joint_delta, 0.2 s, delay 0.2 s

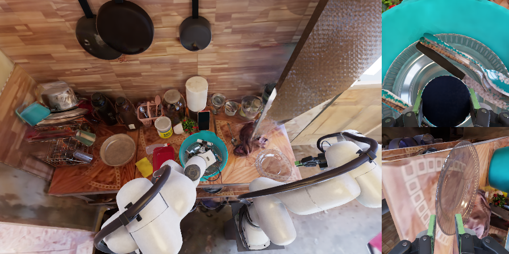R joints -78 36 14 -110 17 95 114, 267 -598 62, 5 82 -57, 4 57 82, 30. L joints 36 -19 -95 -167 -19 195 -22, 330 -36 120, 53 -19 -82, -34 -94 0, 62. Camera -91 28 1210, 49 0 -87, -5 -100 -2

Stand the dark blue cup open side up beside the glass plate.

R500499500497501501499501 L249467741494450419554460
